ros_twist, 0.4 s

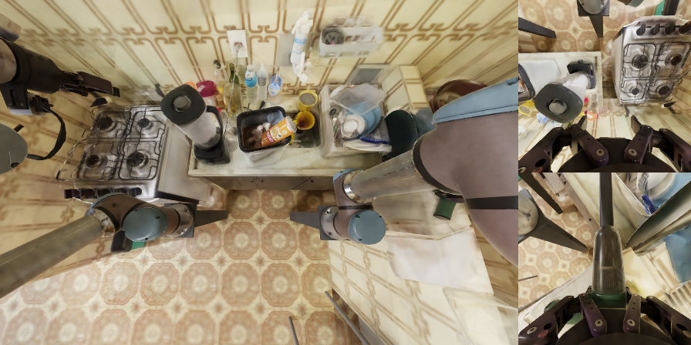R 153 -773 225, -1 0 -100, 83 -56 -1, 65. L 375 441 490, 45 0 -89, 3 100 2, 87. Camera 52 -18 833, 25 1 -97, 1 -100 -1

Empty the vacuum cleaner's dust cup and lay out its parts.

right_twist: {linear: {x: 0.001, y: 0.000, z: 0.056}, angular: {x: -0.01, y: 0.00, z: 0.36}}
right_gripper: {position: 0.024}
left_twist: {linear: {x: 0.000, y: 0.000, z: 0.000}, angular: {x: 0.00, y: 0.00, z: 0.00}}
left_gripper: {position: 0.087}
